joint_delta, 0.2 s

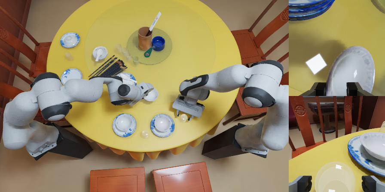R joints -13 29 -2 -135 68 120 -116, 133 -255 47, -75 30 -58, 37 93 0, 66. L joints -27 41 8 -109 8 176 -66, 266 15 95, 25 -39 -89, 48 -75 46, 26. Camera -225 -5 1264, 39 2 -92, 1 -100 -1

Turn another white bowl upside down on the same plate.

R500500500500500500500501 L464410532443493428474509
